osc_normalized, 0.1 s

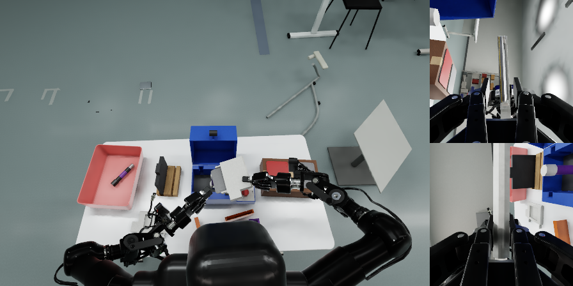R 354 -117 289, 20 95 -24, -6 -24 -97, 19. L 325 30 253, 65 -75 11, 4 18 98, 34. Camera 32 2 1157, 49 -1 -87, -3 -100 -1

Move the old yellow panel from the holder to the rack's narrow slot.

[0.001, 0.000, 0.003, 0.000, 0.000, 0.000, 0.99, 0.039, -0.037, -0.001, 0.005, -0.001, 0.010, 0.23]
